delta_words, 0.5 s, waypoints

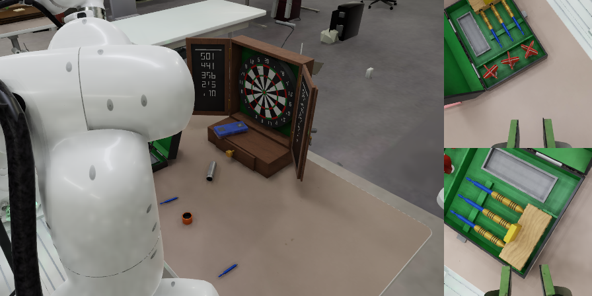R -266 618 831, -11 91 41, 92 25 -31, 24. L -417 495 1119, 9 87 -49, -98 0 -19, 25. Camera 720, 0 58 82, 100 0 0

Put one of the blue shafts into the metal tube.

R right 44 down 3 near 50 tipnear 10 cw 19 tipright 1 close 1 L right 0 close 1
